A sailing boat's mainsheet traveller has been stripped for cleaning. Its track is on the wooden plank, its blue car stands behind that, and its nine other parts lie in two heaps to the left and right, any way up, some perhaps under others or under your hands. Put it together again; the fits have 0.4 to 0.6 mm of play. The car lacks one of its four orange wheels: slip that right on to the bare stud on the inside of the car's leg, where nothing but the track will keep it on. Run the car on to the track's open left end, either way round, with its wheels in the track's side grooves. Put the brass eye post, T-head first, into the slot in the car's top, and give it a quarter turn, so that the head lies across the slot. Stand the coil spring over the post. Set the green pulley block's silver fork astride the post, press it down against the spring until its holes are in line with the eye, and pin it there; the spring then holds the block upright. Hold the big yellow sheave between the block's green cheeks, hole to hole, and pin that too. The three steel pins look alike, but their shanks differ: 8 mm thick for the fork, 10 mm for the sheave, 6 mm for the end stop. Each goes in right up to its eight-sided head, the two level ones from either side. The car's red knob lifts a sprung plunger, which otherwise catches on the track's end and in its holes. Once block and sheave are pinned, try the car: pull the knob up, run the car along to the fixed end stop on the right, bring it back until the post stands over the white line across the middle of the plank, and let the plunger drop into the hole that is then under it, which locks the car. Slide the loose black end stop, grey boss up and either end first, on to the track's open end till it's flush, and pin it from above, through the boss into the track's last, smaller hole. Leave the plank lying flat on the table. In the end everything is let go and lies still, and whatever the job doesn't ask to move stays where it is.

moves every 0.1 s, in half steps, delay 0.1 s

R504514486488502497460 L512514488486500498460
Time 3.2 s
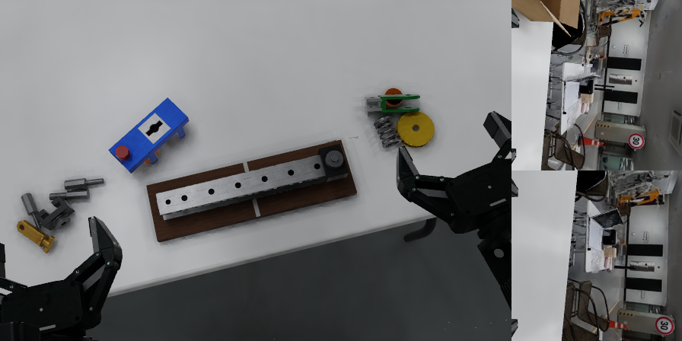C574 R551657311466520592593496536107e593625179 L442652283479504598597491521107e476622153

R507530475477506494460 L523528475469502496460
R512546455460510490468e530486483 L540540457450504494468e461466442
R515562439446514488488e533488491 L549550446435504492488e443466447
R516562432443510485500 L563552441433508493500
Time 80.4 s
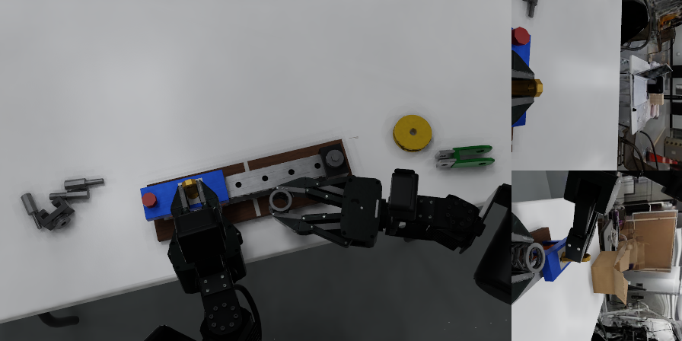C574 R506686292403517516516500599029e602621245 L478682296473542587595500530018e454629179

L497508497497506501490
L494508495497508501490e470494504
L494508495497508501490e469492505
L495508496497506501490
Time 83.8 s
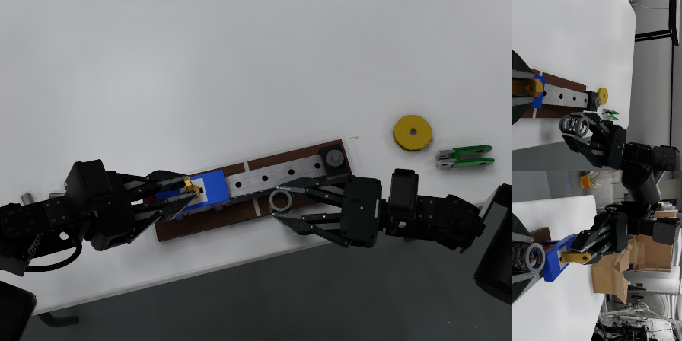C574 R506686292403517516516500599029e602621245 L477682296586542529532499405018e426616207

L501500503499520502490
L502500501501510503490
hold
hold
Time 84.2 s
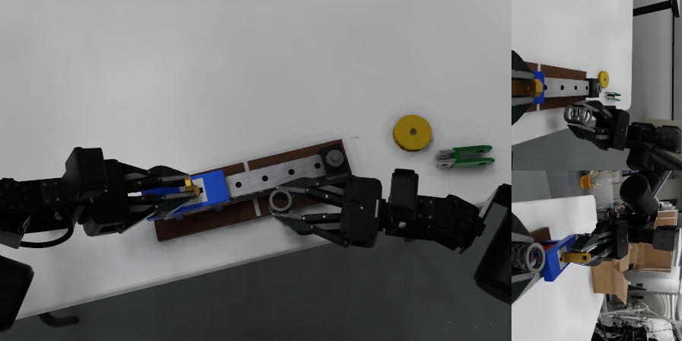C574 R506686292403517516516500599029e602621245 L477682296588542522524500403018e429616213

hold
L500500500500500500514
L500500500500500500514
L500500500500500500512
L502500501
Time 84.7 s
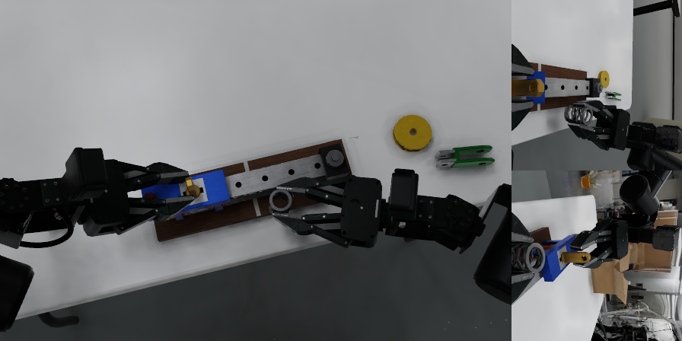C574 R506686292403517516516500599029e602621246 L477682296588543522524500403030e429615213

hold
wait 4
R474480503500504500490 L498472499
R450460508500508500490 L498444499
R415428511499512502490 L471460473508476488500
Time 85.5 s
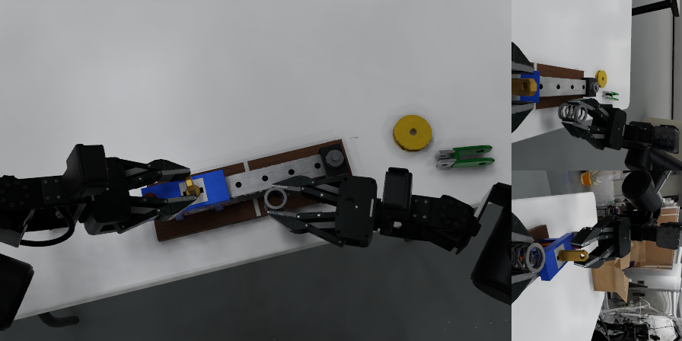C574 R501682293403517519519500598029e603620247 L477677296588542521524499403031e427615209

R398412516500516500490 L445492448515452476500
R390408513501514503490 L437540422509450476500
R397422512501514503490 L445550428509452476500
R433474506501508503490 L462544449507464481500
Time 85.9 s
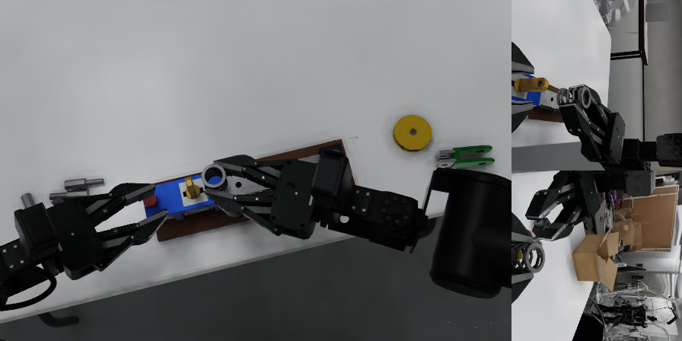C574 R481668296407519530531500595029e601618251 L466678287580522556556504417031e424616195

R471520502501502503490e462522482 L477534463501476487500
R499536502e481518480 L487514485501488494500
R501516498 L495506491
L500500500
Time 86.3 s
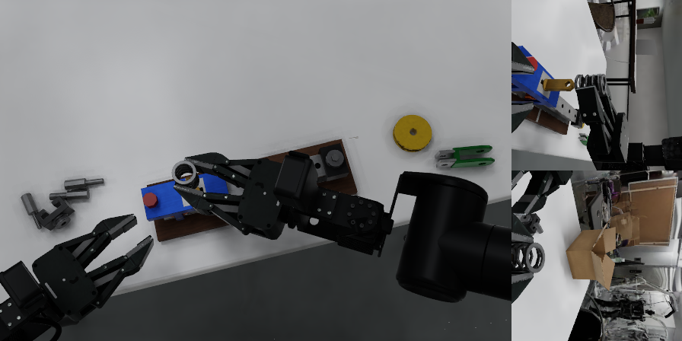C574 R477670297407517532532500595029e596620250 L463682282575517563564501423031e429619190

hold
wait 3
R502506496
R502510496
R502510496
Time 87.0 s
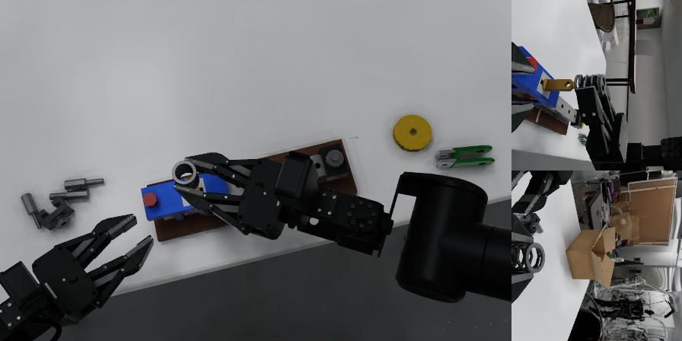C574 R477671297407517531532500595029e596621250 L463682282575517564564501424031e429619190

R501504498
R501508498
R500512500
R500514500
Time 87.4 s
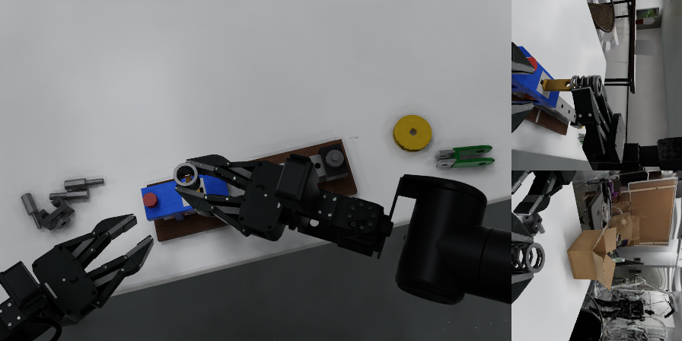C574 R477672297407517531532500595029e595621249 L463682283575517564564501424031e429620190

R500512500
R501514498
R501512498
R500512500
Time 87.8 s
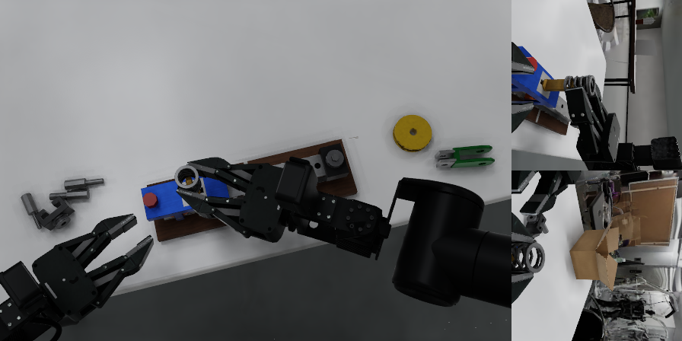C574 R477675297407517531532500595029e593622248 L463682282575517564564501424031e429620190

R500514500
R500512500
R500514500
R500514500
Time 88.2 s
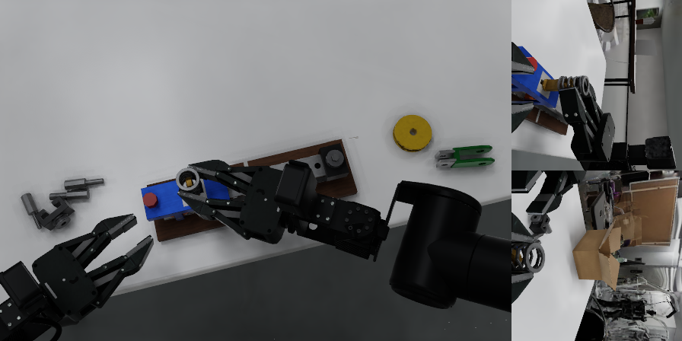C574 R477677297407517531532500595029e591623248 L463682282575517564564501424031e429620190

R501512498
R500512500
R498514499
R500514500
